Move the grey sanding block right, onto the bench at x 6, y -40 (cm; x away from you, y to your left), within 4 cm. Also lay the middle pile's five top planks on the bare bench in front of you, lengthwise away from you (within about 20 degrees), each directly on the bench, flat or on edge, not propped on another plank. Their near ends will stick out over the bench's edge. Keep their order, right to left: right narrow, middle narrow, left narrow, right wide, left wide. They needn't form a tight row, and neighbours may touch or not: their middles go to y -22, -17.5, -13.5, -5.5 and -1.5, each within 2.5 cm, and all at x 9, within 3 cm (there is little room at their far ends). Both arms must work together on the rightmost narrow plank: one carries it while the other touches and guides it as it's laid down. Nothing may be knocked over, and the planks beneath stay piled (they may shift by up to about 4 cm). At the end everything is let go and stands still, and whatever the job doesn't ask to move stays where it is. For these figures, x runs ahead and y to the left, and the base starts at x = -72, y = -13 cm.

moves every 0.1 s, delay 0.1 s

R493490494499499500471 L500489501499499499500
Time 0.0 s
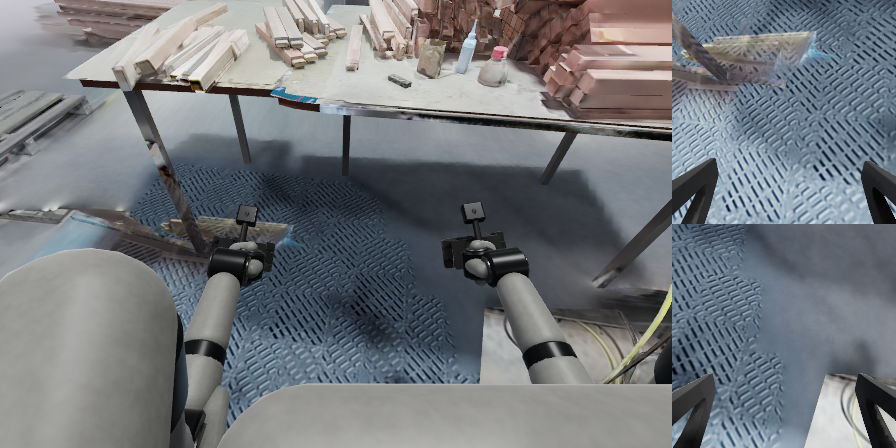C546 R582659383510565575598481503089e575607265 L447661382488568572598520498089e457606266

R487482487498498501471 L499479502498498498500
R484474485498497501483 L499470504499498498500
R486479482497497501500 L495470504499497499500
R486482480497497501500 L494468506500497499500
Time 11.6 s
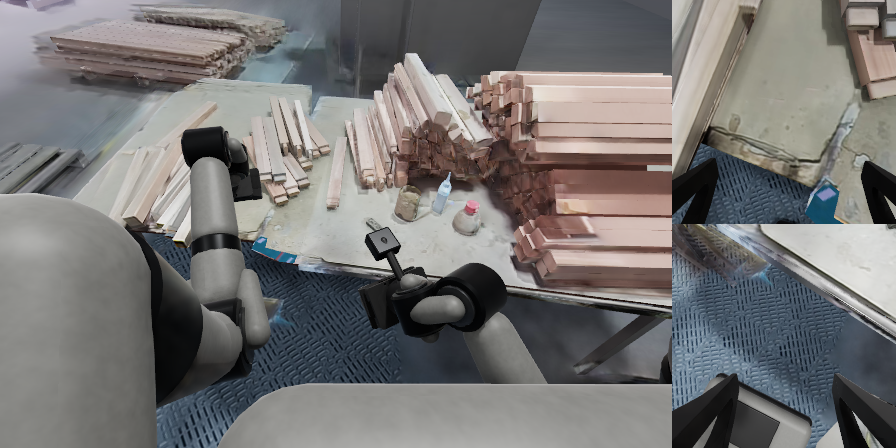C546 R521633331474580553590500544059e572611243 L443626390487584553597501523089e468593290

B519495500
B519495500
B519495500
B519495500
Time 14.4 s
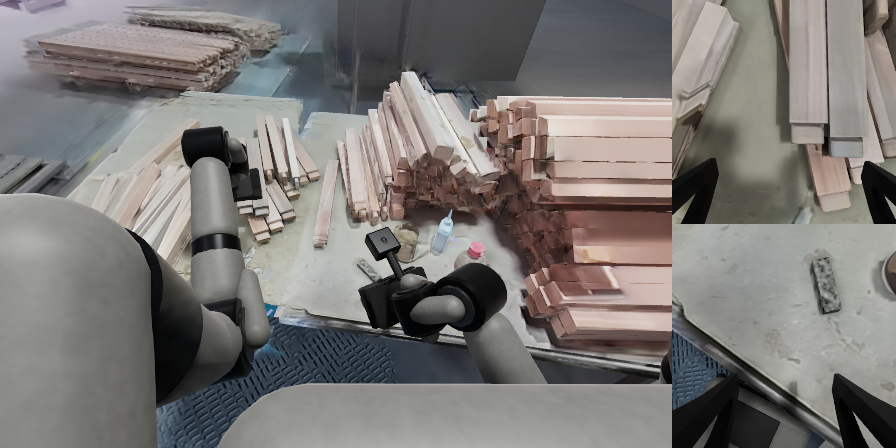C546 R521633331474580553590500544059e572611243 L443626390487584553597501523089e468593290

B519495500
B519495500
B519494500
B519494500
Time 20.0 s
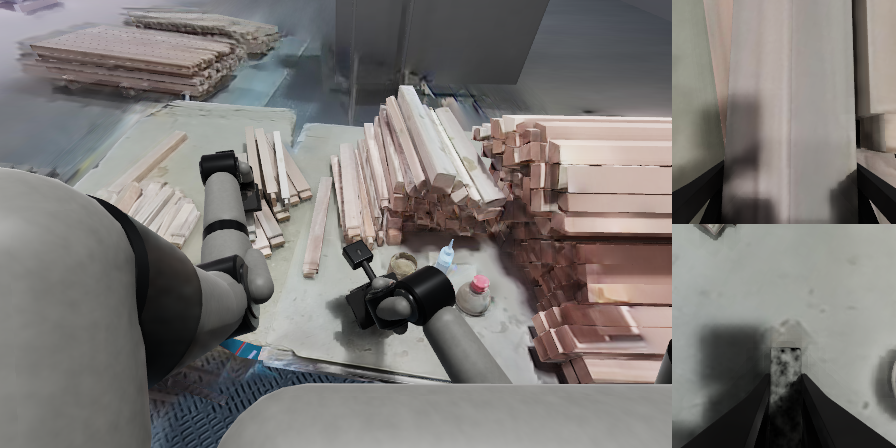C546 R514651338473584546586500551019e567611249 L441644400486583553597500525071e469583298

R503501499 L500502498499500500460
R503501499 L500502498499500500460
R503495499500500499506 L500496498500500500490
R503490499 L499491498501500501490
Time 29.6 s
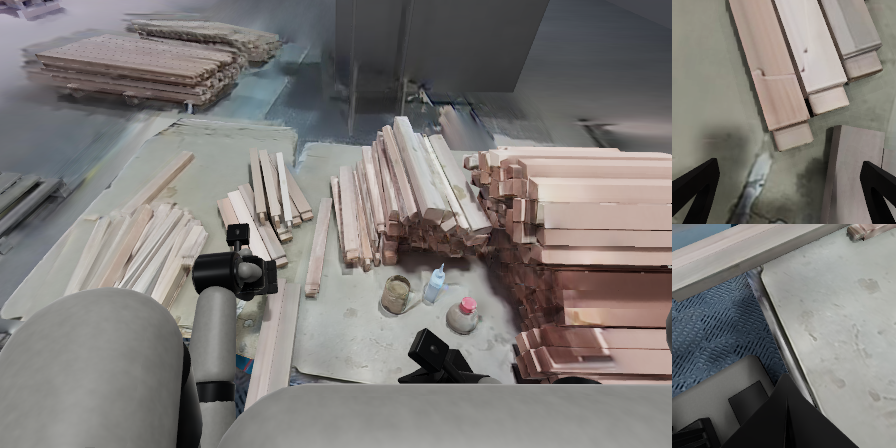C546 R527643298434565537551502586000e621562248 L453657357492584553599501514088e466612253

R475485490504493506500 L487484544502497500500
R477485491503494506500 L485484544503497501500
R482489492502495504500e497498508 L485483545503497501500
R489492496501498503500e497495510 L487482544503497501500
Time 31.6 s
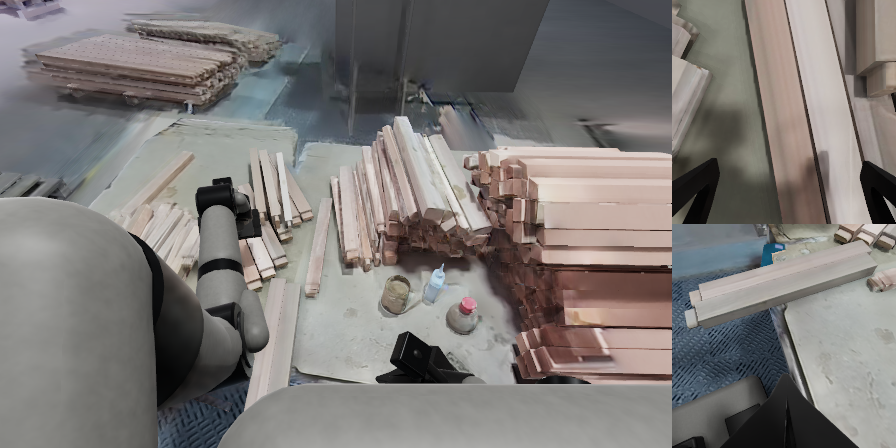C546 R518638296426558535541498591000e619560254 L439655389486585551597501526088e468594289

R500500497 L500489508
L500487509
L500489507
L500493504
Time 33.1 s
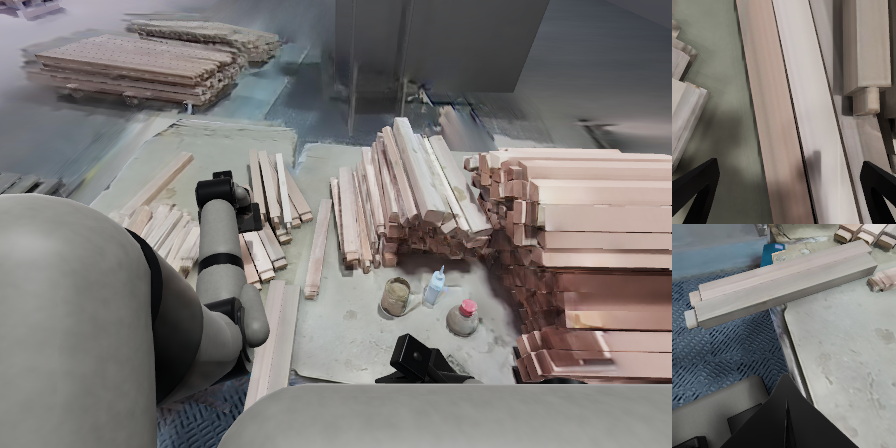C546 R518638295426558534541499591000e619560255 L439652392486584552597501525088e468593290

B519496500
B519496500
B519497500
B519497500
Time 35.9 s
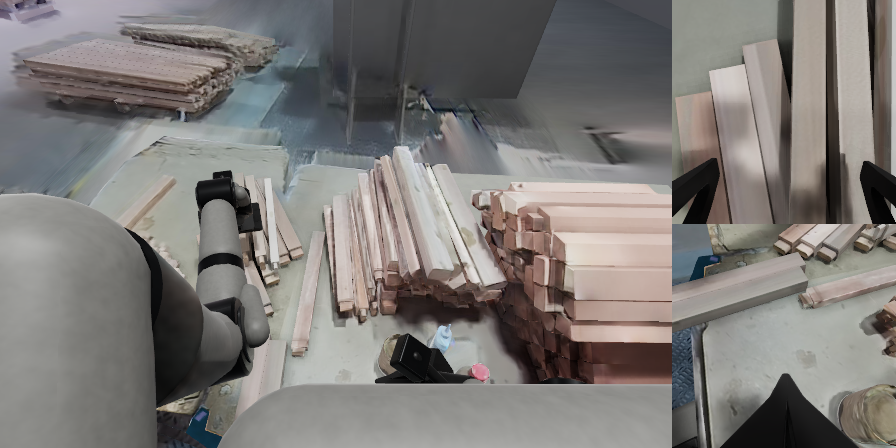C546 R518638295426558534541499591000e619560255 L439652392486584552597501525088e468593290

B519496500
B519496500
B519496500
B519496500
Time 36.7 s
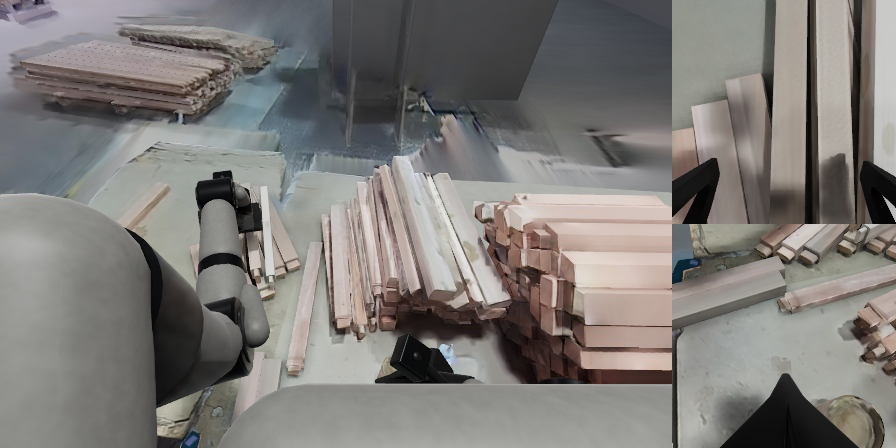C546 R518638295426558534541499591000e619560255 L439652392486584552597501525088e468593290

B519497500
B519496500
B519496500
B519496500
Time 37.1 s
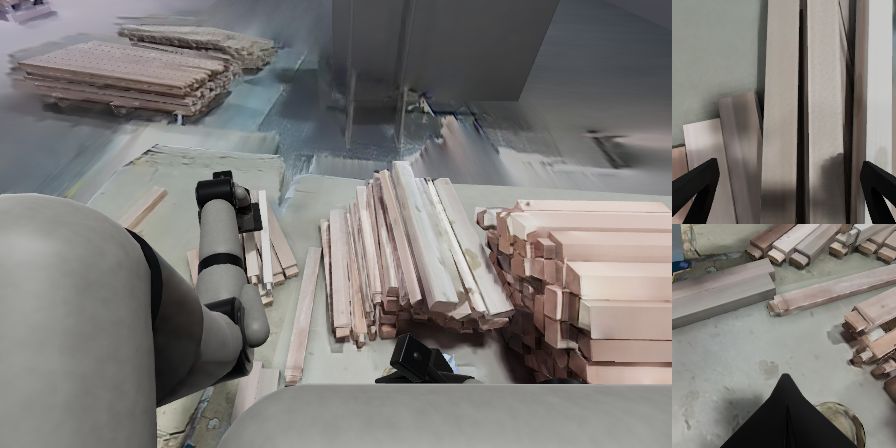C546 R518638295426558534541499591000e619560254 L439652392486584552597501525088e468593290

B514497500
B509498500
hold
hold
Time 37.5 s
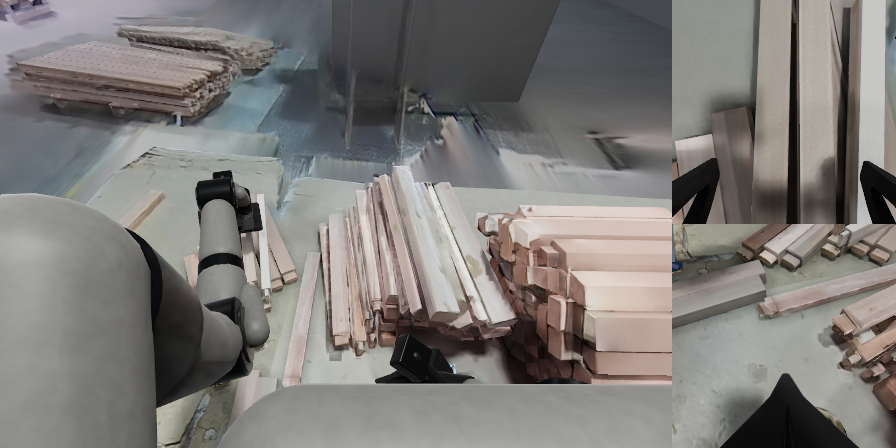C546 R518638295426558534541499591000e619560255 L439652392486584552597501525088e468593290

hold
hold
L500500500500500500490
L500502500500500500490
L499505500500500500494
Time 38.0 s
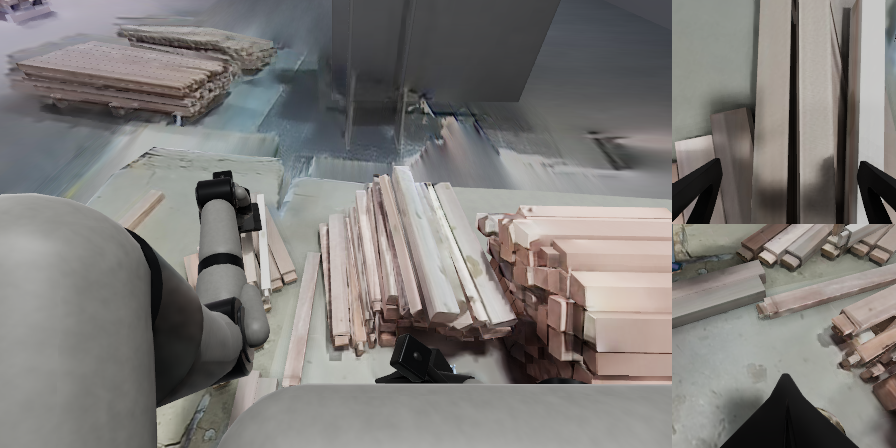C546 R518638295426558534541499591000e619560255 L439652392486584553597501525081e468593290

L500508499
L499507500
L499506500
L499506500
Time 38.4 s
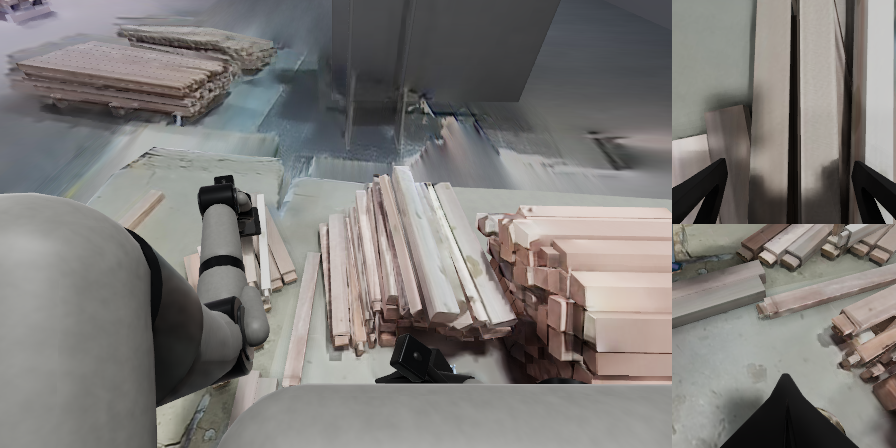C546 R518638295426558534541499591000e619560255 L439655391486584552597501525077e468592290

L499506501
L500507501
L500506501
L500507501
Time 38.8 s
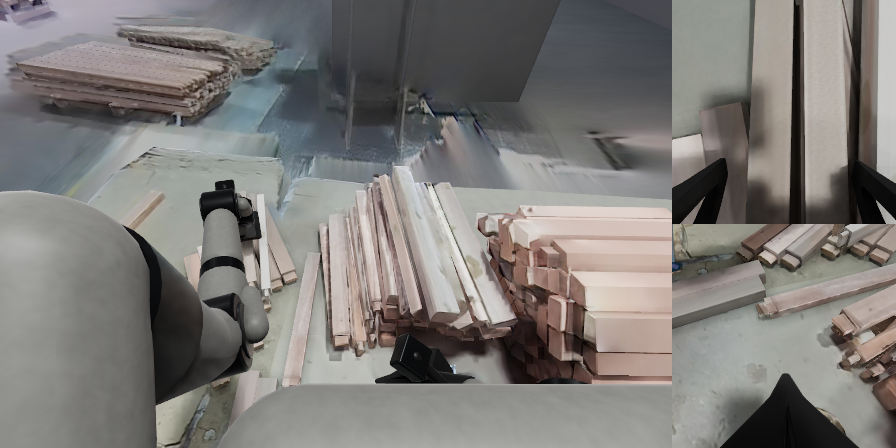C546 R518638295426558534541499591000e619560255 L439659391486584552597501525077e468592291

L500508501
L500504500500500500460
L501499501500500500460
L500498501500500500460
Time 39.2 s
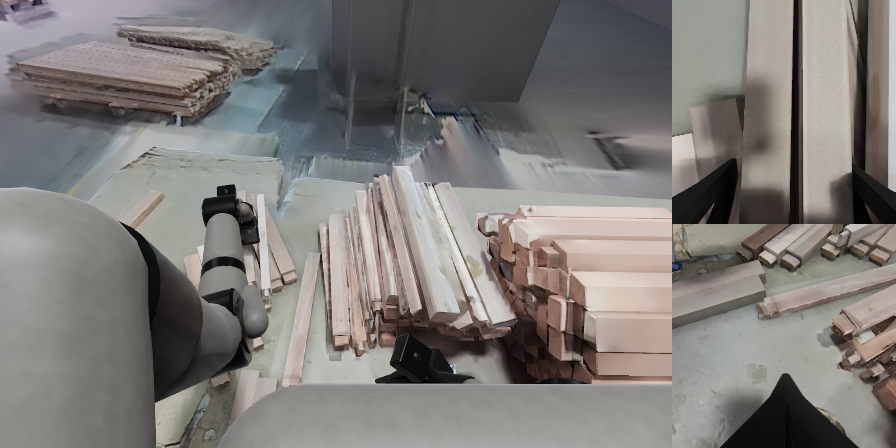C546 R518638295426558534541499591000e619560255 L439662391486584552597501525050e468591292

L500498501500500500460
L500497501501500500460
L500497501501500500460
L500495499
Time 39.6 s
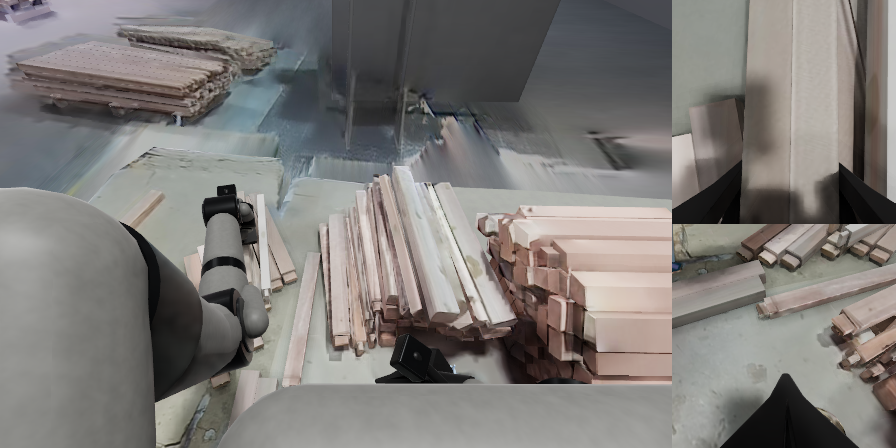C546 R518638295426558534541499591000e619560255 L439662391486584552597501525050e468591292

L499489499
L498479499
L499476497
L502482486499502499490
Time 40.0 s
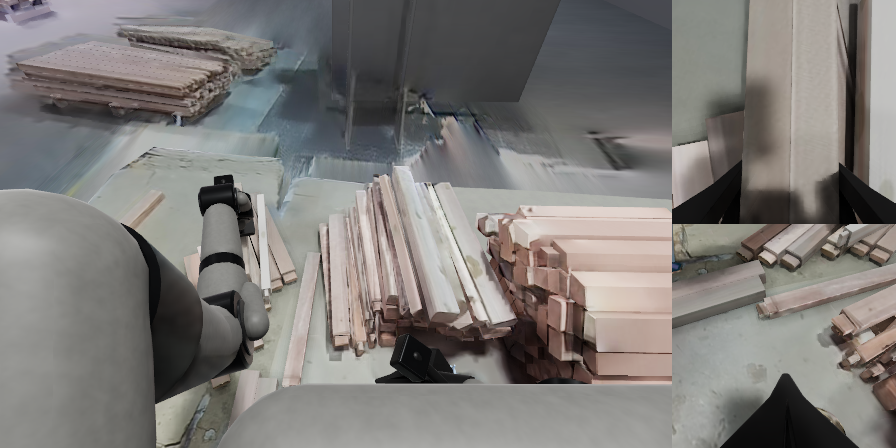C546 R518638295426558534541499591000e619560255 L439654392485584553597501525050e468592290

L504487477
L506498466499504500490
L508508459498505500490
L510512456498505499490
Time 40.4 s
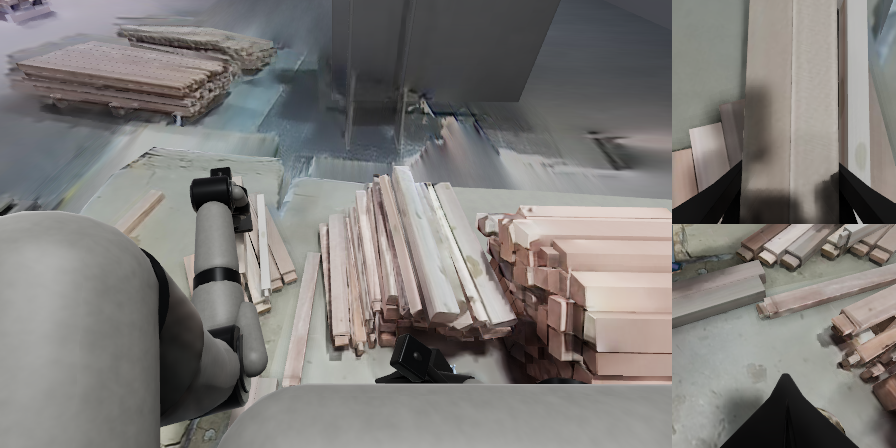C546 R518638295426558534541499591000e619560255 L441647386487583554598501521050e467599282

L509511457498505500490
L512509460499505500490
L514507461499505499490
L516508460499505499490
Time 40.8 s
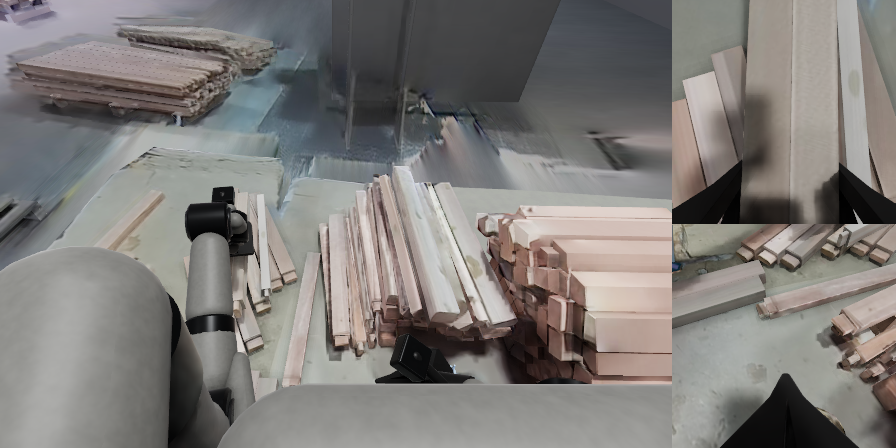C546 R518638295426558534541499591000e619560255 L445648371491583554599501515050e466607268

L518508460499505500490
L521509462498505500490
L523508463498504499490
L525507465499503499490
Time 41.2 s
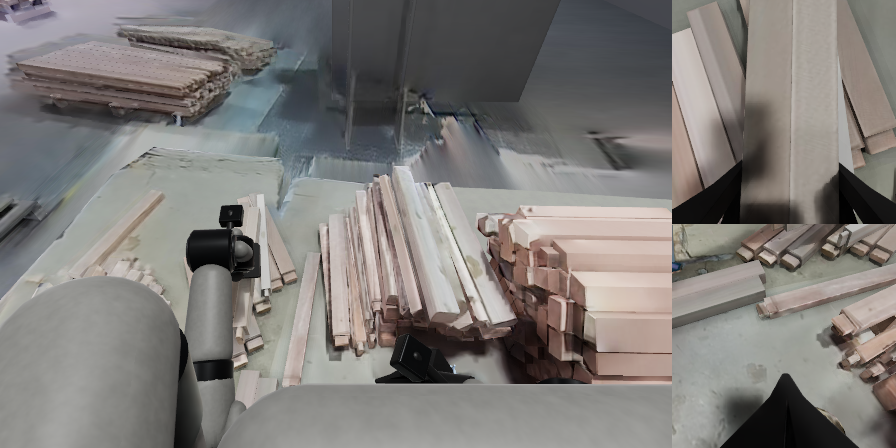C546 R518638295426558534541499591000e619560255 L452649359495584555600501508050e466612255

L526506466499503500490
L527507467498503500490
L526506468499502500490
L525506468499502500490
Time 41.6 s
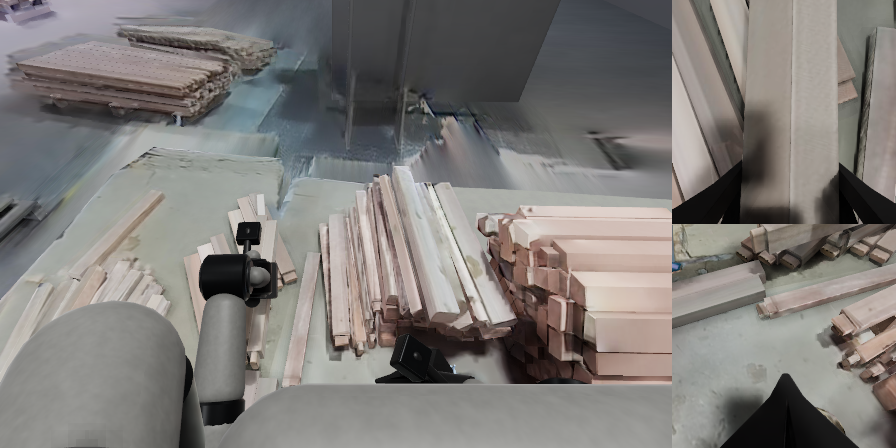C546 R518638295426558534541499591000e619560255 L462650348497584555600500504050e469614245

L526506468499502499490
L526505469499502500490
L523504472500502500490
L516503479
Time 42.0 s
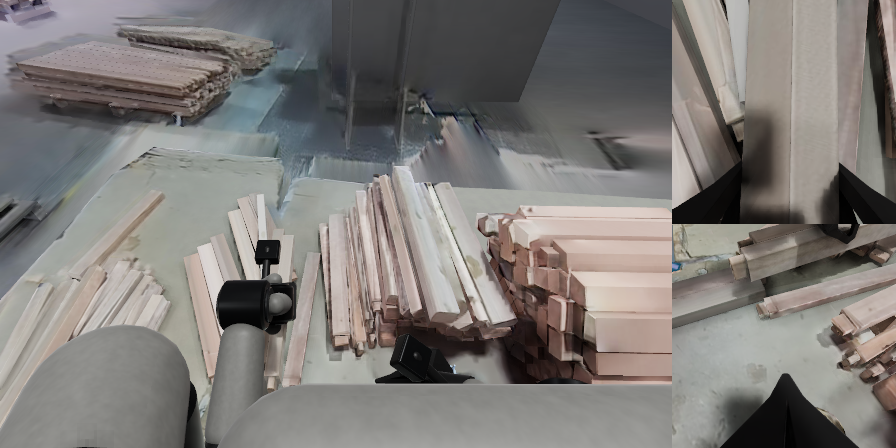C546 R518638295426558534541499591000e619560255 L474652337500584554600500501050e473614235

L511502482
L512501484500501501490
L513501484
L509502485
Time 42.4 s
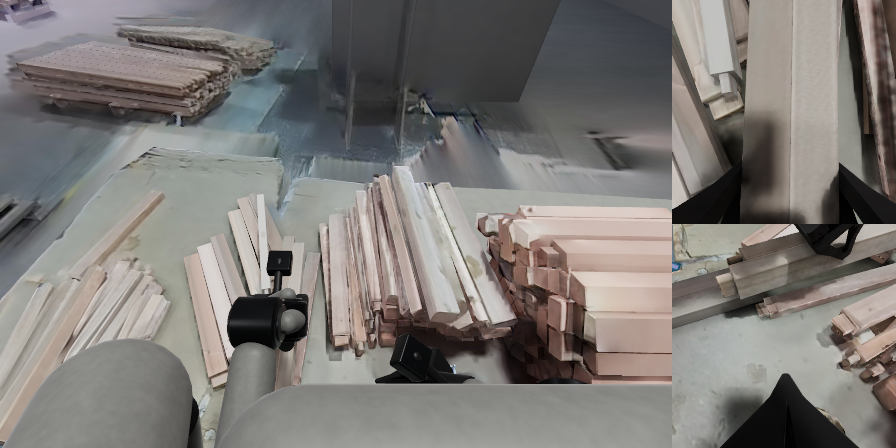C546 R518638295426558534541499591000e619560255 L478653333500584554600500499050e474614229

L507500488
L507500490500501499490
L506500491
L507500490e509497489
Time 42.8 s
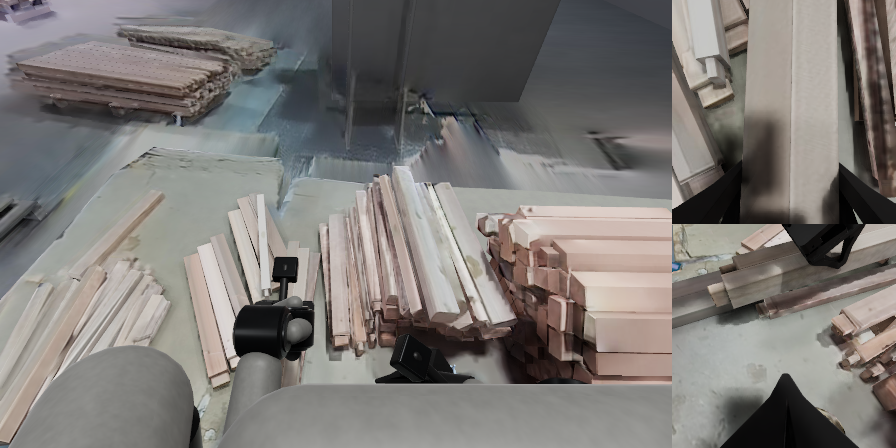C546 R518638295426558534541499591000e619560255 L480653331500584554600501499050e475614227

L509500489e511497488
L509500490
L506499493
L503498496
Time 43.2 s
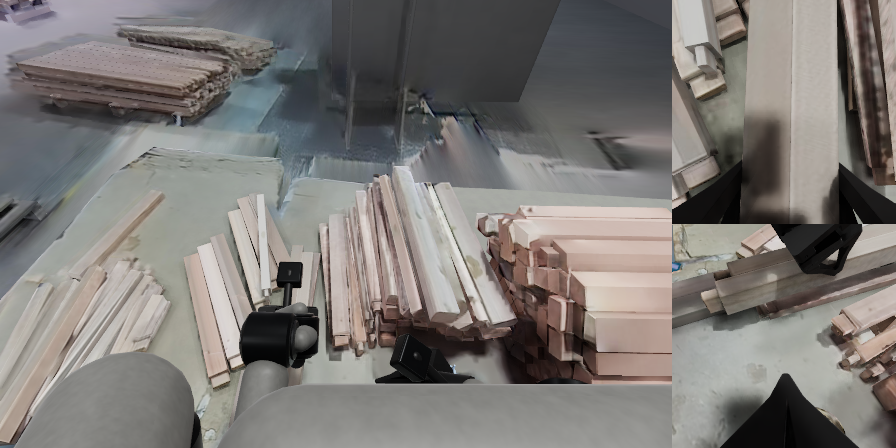C546 R518638295426558534541499591000e619560255 L482654328500584554600501498050e477613225

L502498496
L502499496
L502499496
L502499497
L502498499
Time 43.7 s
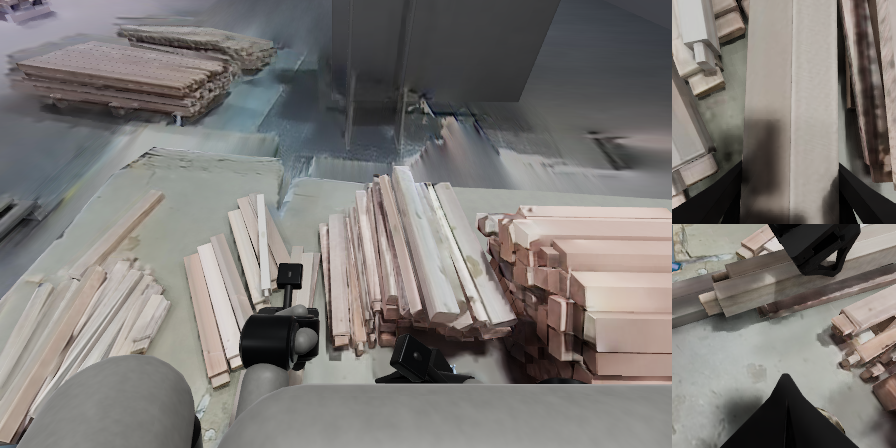C546 R518638295426558534541499591000e619560255 L482654328500584554600501498050e477613224

L501498499
hold
hold
B496497500
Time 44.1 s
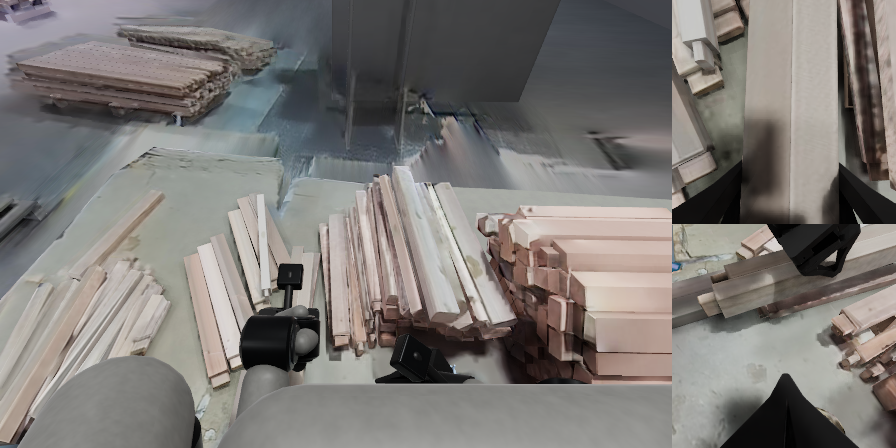C546 R518638295426558534541499591000e619560254 L482653327501584554600500498050e477613223

B491496500
B487495500
B483494500
B481494500
B481494500
B481495500
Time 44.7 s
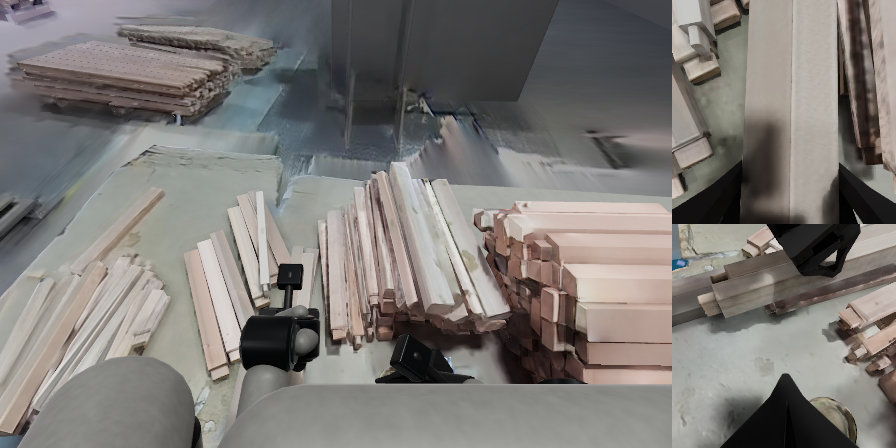C546 R518638295426558534541499591000e619560255 L482653327501584554600500498050e477613223

B481495500
B481495500
B481494500
B481494500
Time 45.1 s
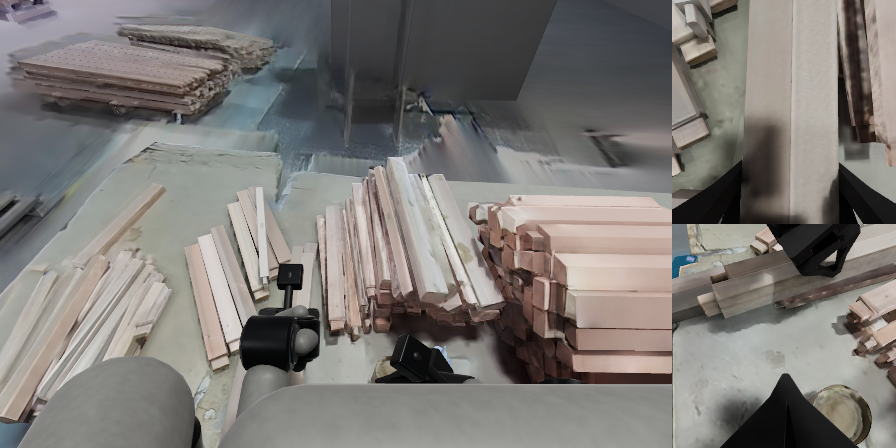C546 R518638295426558534541499591000e619560255 L482653327501584554600500498050e477613223

B481494500
B482494500
B482495500
B482495500
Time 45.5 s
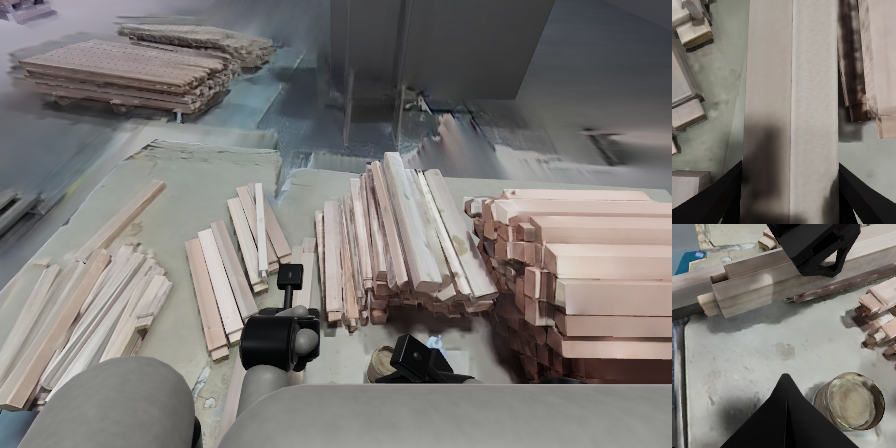C546 R518638295426558534541499591000e619560255 L482653327501584554600500498050e477613223

B481495500
B481495500
B481494500
B481494500
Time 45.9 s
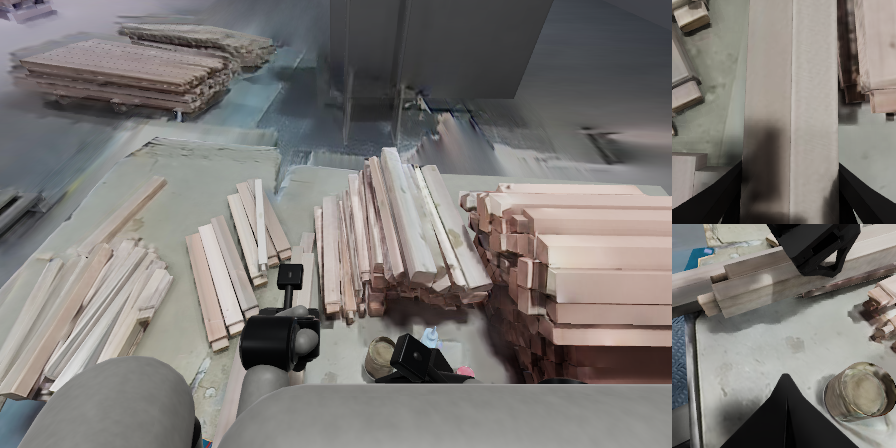C546 R518638295426558534541499591000e619560255 L482653327501584554600500498050e477613223

B481494500
B481494500
B481494500
B482495500
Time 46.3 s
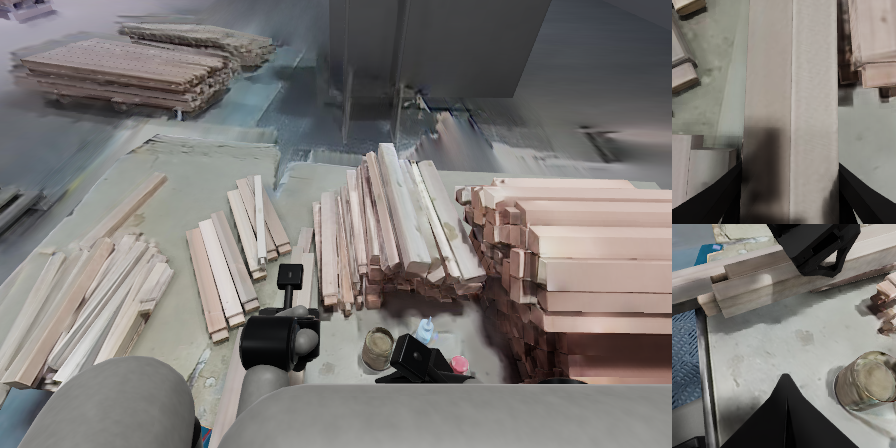C546 R518638295426558534541499591000e619560255 L482653327501584554600500498050e477613223

B482495500
B482495500
B481494500
B481494500
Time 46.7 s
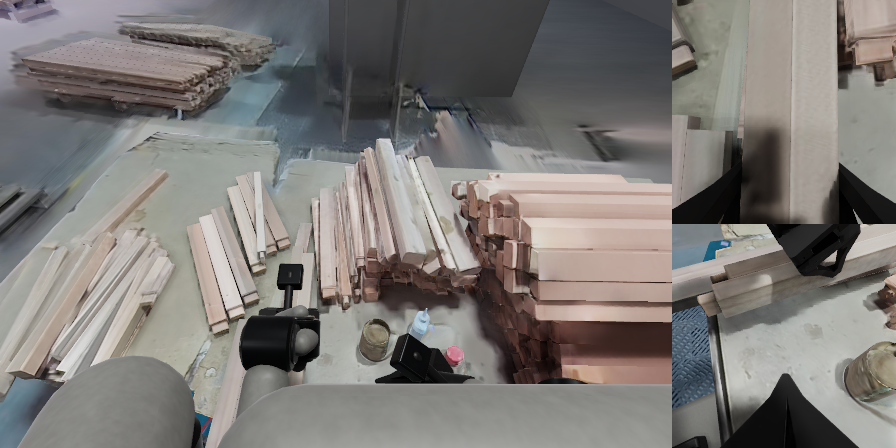C546 R518638295426558534541499591000e619560255 L482653327501584554600500498050e477613223

B481494500
B481494500
B481495500
B481495500
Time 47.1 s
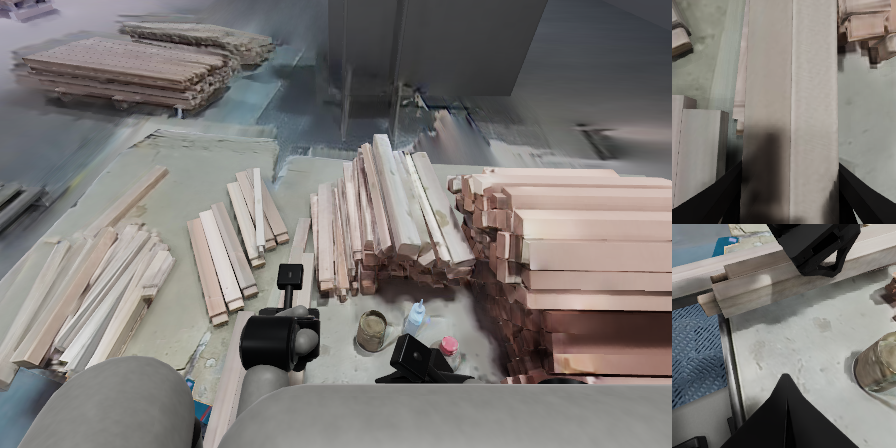C546 R518638295426558534541499591000e619560255 L482653327501584554600500498050e477613223

B481495500
B482494500
B482494500
B482494500
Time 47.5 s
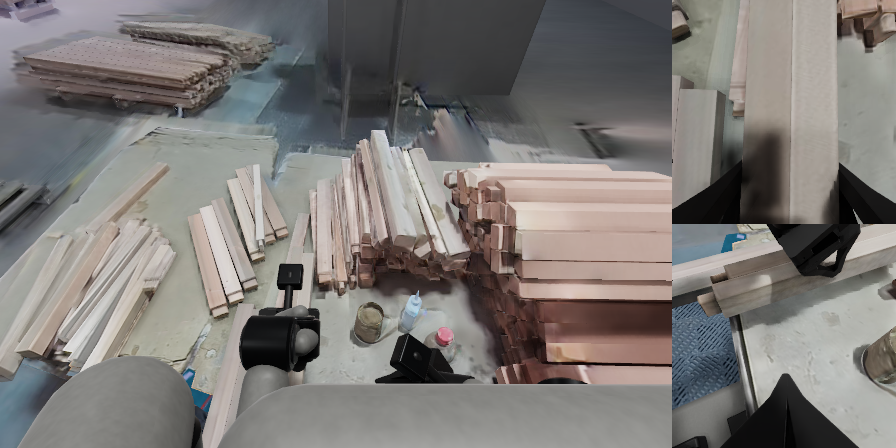C546 R518638295426558534541499591000e619560255 L482653327501584554600500498050e477613223

B481494500
B481495500
B481495500
B481495500
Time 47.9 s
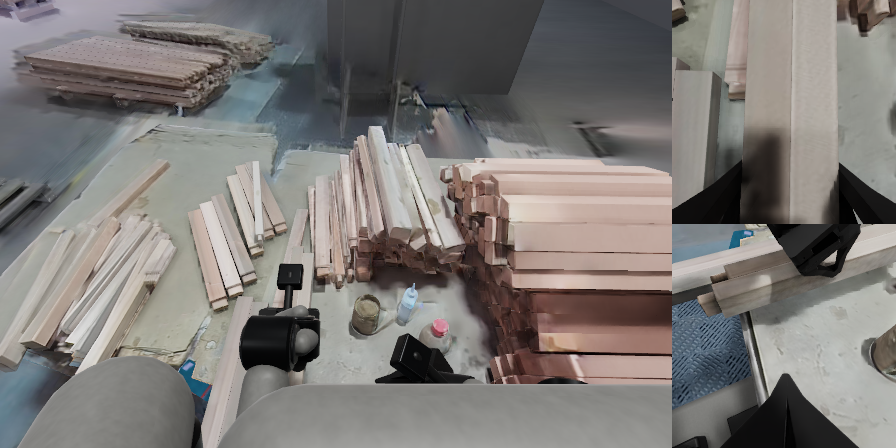C546 R518638295426558534541499591000e619560255 L482653327501584554600500498050e477613223

B481494500
B481494500
B481494500
B481494500
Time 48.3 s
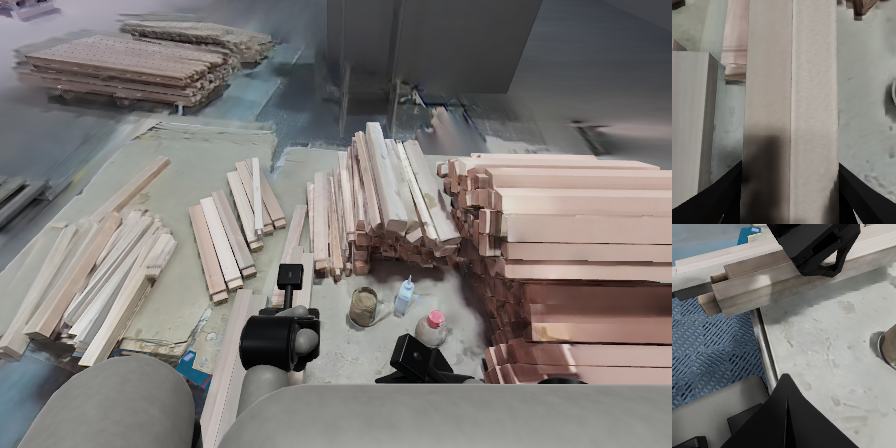C546 R518638295426558534541499591000e619560255 L482653327501584554600500498050e477613223

B482494500
B482495500
B482495500
B481495500
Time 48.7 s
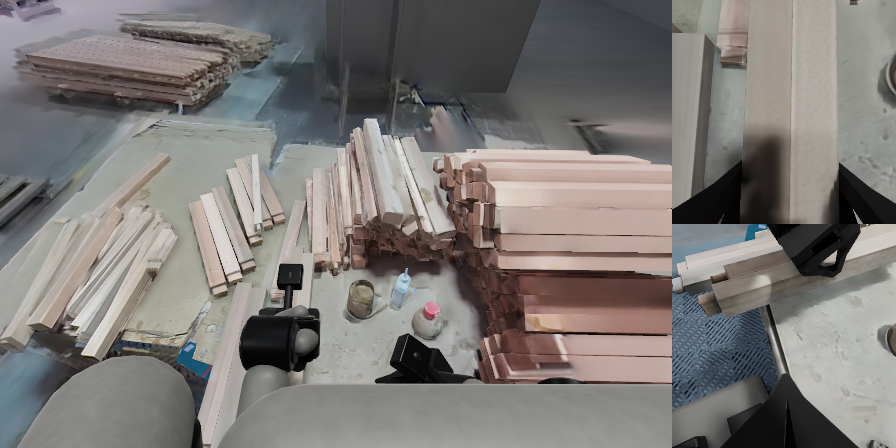C546 R518638295426558534541499591000e619560255 L482653327501584554600500498050e477613223

B486496500
B491496500
B495497500
hold
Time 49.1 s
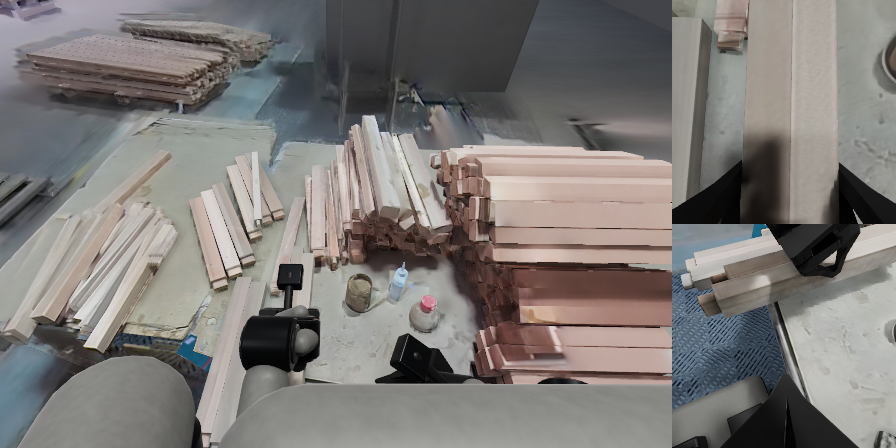C546 R518638295426558534541499591000e619560255 L482653327501584554600500498050e477613223

hold
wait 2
L499503498
L499507495
L499514490498501500490
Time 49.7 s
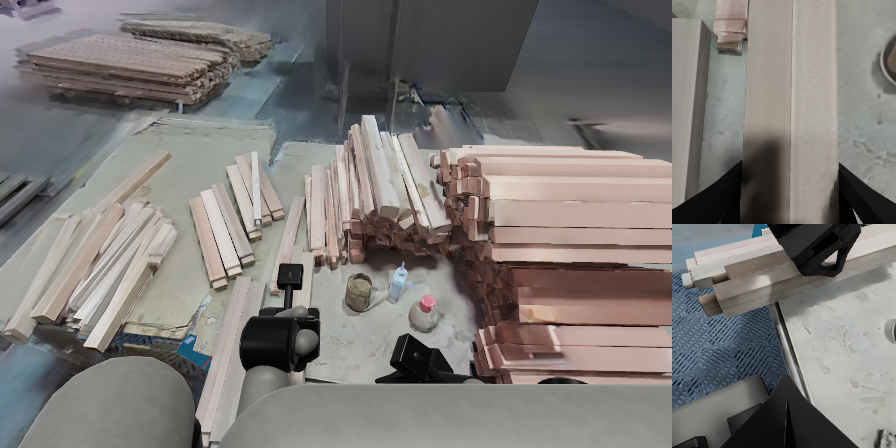C546 R518638295426558534541499591000e619560255 L482653327501583555600500499050e477613222

L498520485497501500490
L498523488
L500523491
L500521495
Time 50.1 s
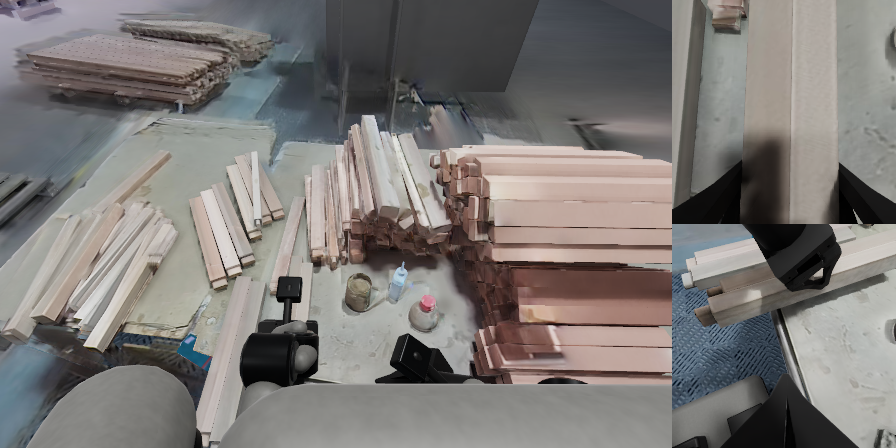C546 R518638295426558534541499591000e619560255 L481660324500584554600501498050e477612219

L500518497
L500514498
L500511498
L500507498499500500516
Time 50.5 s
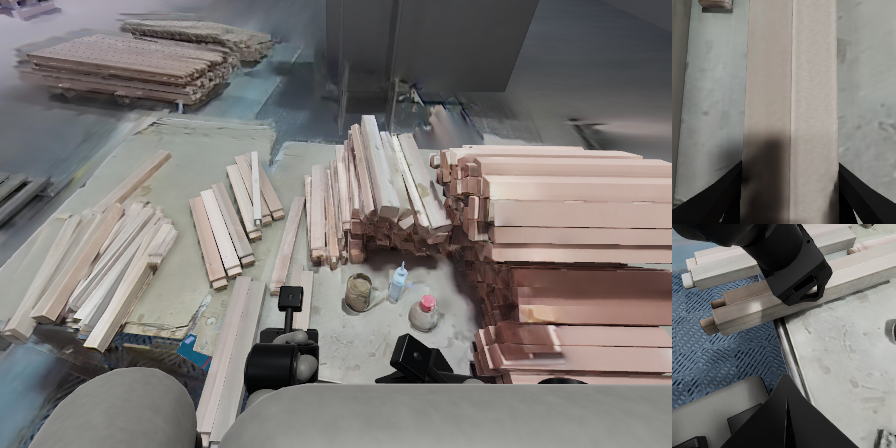C546 R518638295426558534541499591000e619560255 L481666324500584554600501498050e477612219

L500504497498500500516
L500502498499500500515
L500503498
L500503497
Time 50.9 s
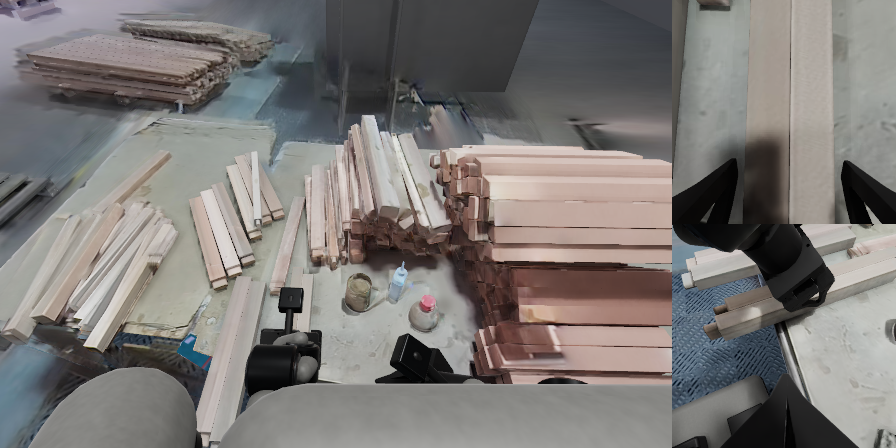C546 R518638295426558534541499591000e619560255 L481666324500584554600501498064e477612219

L500503497
L500503497
L500498502
L500493507
L501483518
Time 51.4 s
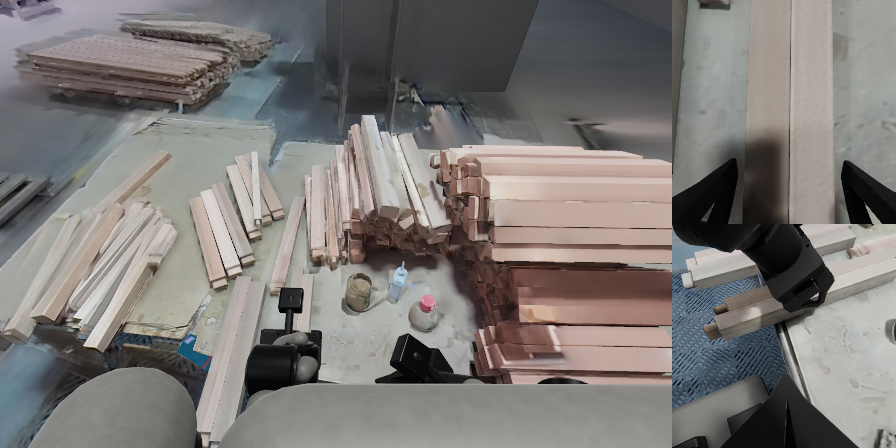C546 R518638295426558534541499591000e619560255 L481667323500585552600501498064e477612220

L500473529
L499467538
L497468538
L491475539502499500480
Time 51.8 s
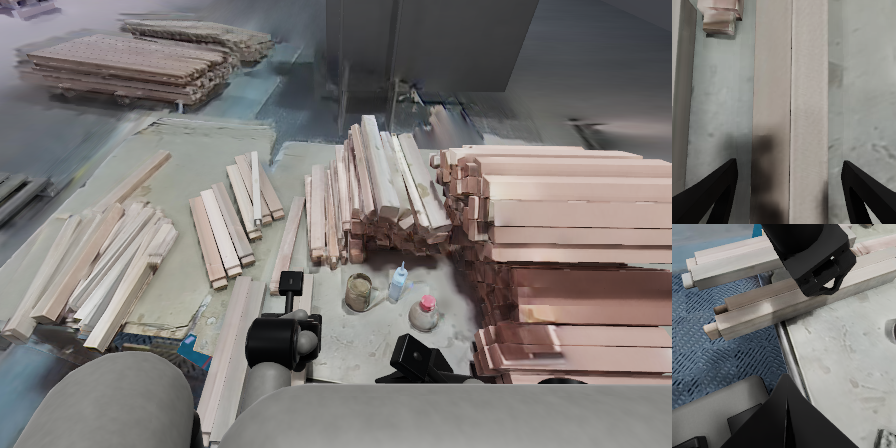C546 R518638295426558534541499591000e619560255 L481659331500586551600501498064e477614229

L485482540502498500480
L478489539501497500489
L479491538501497500500
L478490539501497500500
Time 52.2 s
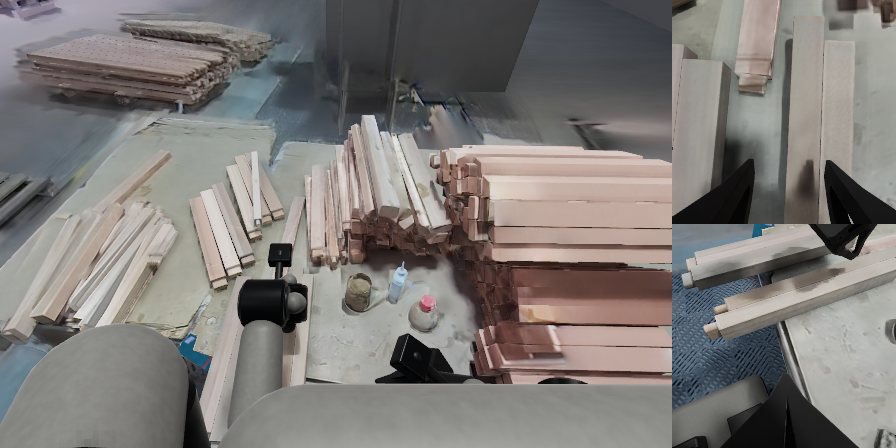C546 R518638295426558534541499591000e619560255 L474656342498586551600501502043e477615240

L479490539
L479489539501498500500
L479489539502497500500
L479488540502497499500
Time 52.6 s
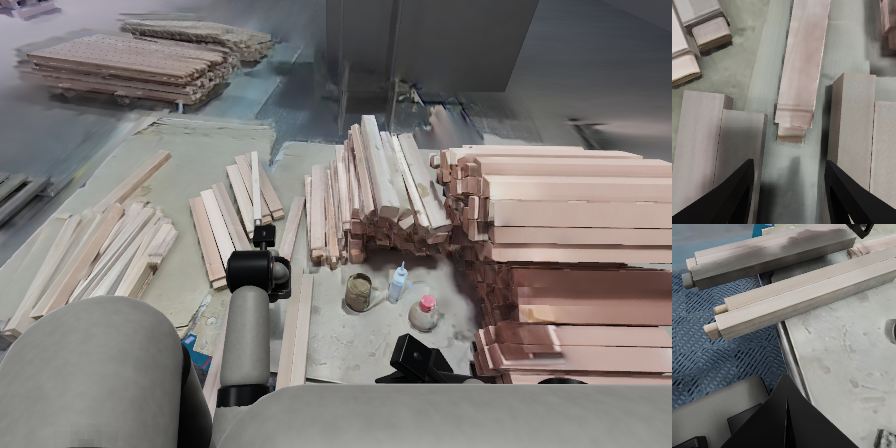C546 R518638295426558534541499591000e619560255 L465657354496587550600502506043e474613252

L479488540502497499500
L479487541502497500500
L480486541502498500500
L479486541502498500500
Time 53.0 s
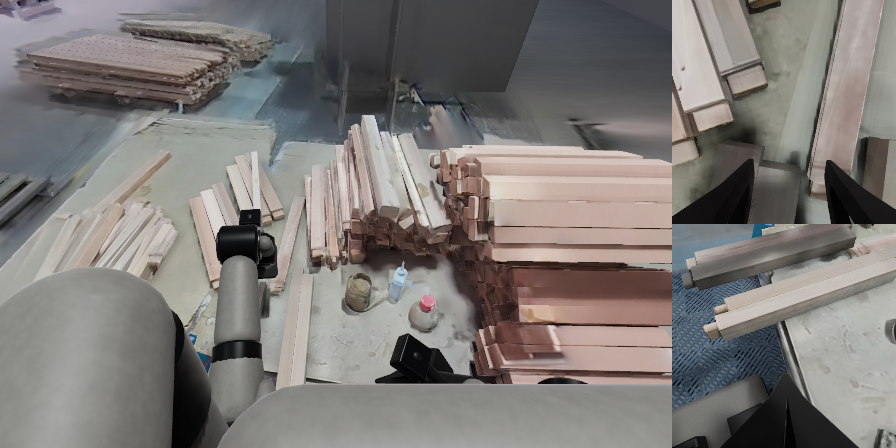C546 R518638295426558534541499591000e619560255 L457657366494587548599501511043e472610265

L478485541503497500500
L479485540503497500500
L482485537502498500500
L488485529
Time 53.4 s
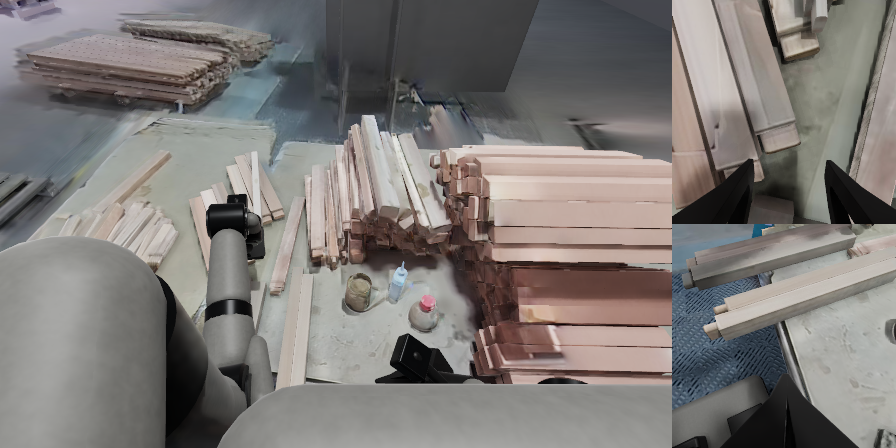C546 R518638295426558534541499591000e619560255 L448657377492587548599501515043e470603277

L490485526502499500500
L490487523
L489487521502499501500
L492485520503499501500
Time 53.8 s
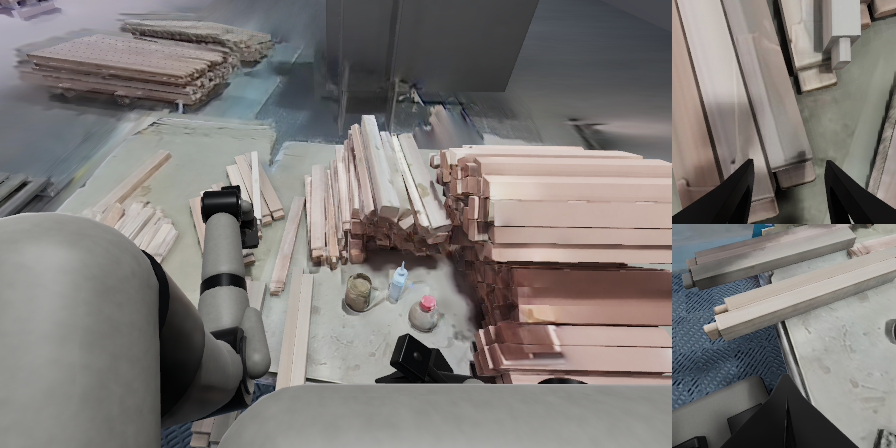C546 R518638295426558534541499591000e619560255 L444657384491588547598500517043e468598284

L492487517
L496488515
L496488514
L495487514
